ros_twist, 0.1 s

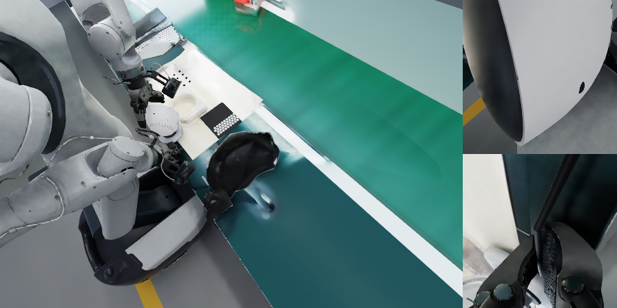R 144 -144 11, 45 27 -85, -88 -3 -47, 3. L 155 -30 110, -22 -19 -96, -62 -73 29, 120. Camera 187 -578 625, 14 43 -89, 78 -60 -16

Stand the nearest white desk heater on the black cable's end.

right_twist: {linear: {x: 0.010, y: 0.000, z: 0.026}, angular: {x: 0.01, y: -0.06, z: 0.00}}
right_gripper: {position: 0.018}
left_twist: {linear: {x: 0.047, y: 0.005, z: 0.123}, angular: {x: 0.00, y: 0.00, z: 0.00}}
left_gripper: {position: 0.121}
